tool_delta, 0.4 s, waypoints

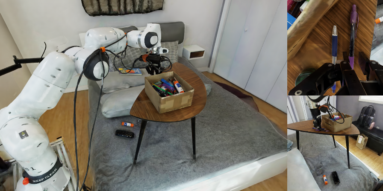R 74 519 923, 6 99 -12, -89 11 45, 18. Camera 552, -1 58 81, 100 1 0

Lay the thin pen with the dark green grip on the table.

R550462396497490496501
